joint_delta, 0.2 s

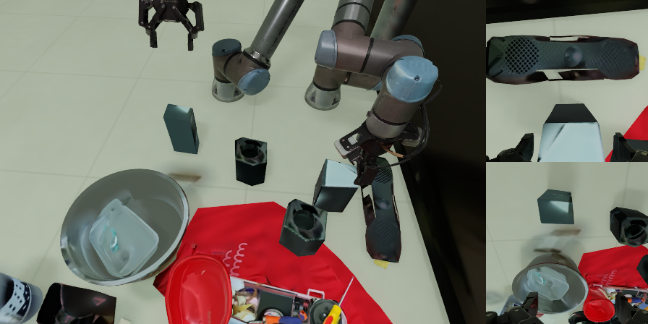R joints 46 -128 111 -94 -70 -40, 371 -271 417, 49 -1 -87, 3 100 0, 88. L joints 80 -86 107 -110 -89 82, 510 232 184, -1 1 -100, 100 -8 -1, 88. Camera 957 -23 781, -59 -7 -80, -12 99 0

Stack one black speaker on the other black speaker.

L497498501500501497500
